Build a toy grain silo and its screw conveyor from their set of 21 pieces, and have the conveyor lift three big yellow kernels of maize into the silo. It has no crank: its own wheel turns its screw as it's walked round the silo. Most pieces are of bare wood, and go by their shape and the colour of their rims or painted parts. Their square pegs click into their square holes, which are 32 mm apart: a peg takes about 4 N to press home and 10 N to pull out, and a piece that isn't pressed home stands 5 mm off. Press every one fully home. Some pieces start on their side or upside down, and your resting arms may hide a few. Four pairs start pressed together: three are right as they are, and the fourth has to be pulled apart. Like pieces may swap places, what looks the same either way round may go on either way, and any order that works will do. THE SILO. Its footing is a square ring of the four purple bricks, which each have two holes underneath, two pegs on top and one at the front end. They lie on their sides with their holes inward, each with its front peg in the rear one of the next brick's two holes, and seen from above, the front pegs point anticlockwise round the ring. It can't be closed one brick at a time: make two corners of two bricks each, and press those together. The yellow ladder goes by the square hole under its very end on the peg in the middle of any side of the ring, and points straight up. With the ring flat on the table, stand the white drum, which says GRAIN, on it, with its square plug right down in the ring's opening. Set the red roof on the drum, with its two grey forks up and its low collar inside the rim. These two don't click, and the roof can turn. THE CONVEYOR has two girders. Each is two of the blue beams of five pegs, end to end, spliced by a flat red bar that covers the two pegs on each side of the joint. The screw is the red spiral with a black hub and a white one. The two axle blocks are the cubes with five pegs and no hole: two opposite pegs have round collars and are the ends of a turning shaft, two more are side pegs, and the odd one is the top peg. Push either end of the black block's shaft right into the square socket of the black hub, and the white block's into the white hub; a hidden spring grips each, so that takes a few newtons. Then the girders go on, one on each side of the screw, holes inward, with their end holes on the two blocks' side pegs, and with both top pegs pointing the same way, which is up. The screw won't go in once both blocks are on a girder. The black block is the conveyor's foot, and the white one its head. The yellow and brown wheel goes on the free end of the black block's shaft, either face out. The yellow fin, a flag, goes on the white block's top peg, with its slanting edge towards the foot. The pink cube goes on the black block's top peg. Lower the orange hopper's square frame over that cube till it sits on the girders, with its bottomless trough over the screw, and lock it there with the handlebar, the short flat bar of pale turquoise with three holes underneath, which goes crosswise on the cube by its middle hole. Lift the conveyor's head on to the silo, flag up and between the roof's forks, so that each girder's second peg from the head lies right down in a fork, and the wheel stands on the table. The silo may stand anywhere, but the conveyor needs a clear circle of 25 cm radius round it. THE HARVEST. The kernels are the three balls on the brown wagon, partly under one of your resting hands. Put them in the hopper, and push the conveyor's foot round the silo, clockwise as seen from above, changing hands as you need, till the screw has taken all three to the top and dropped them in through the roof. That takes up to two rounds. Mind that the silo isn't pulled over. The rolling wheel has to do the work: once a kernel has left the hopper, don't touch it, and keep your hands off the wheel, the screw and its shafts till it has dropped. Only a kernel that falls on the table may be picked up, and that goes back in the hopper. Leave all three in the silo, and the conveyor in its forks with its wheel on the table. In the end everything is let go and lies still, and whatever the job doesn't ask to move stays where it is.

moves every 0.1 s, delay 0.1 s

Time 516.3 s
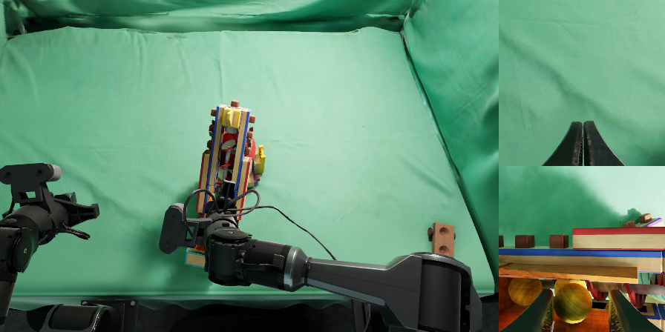C568 R486683298483586548517454587032 L419667303492579561599502511000

R514463507497509509500 L513445510517510501500
R522454527493516517500 L521429519519515502500
R529450543492521523500 L529421519520519503500
R533449549493522525500 L534424518518522504500
R535448547496521526500 L542431510515526506500
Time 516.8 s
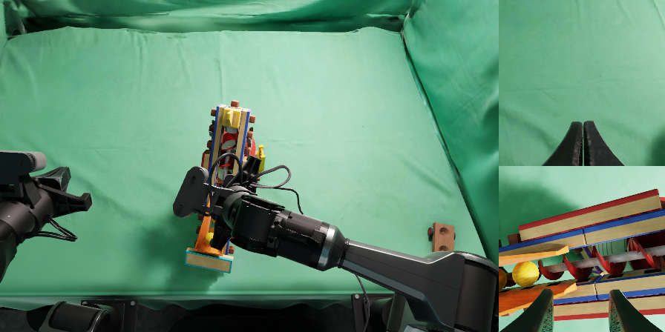C568 R494666308475586545544468584032 L428638308506558581600502492000

R535446545499520527500 L549436504515529507500
R535446539502518525500 L555459490511534510500
R535446535503516524500 L556479480508536513500
R530454526504513520500 L550514471501536518500
R526461520505510516500 L544539467497534522500
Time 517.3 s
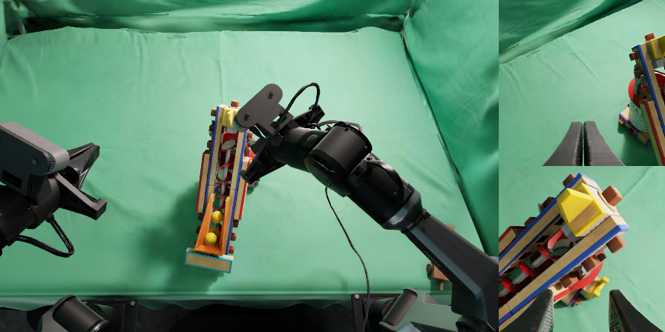C568 R507648324463577552571488569032 L449622305536549580587515452000

R517471513504507512500 L543557478492528526500
R512479509504505508500 L545566489489523528500
R505486505503502505500 L548568495488520530500
R501491503502501503500 L550568496488519530500
R500493503502500502500 L552564494489519530500
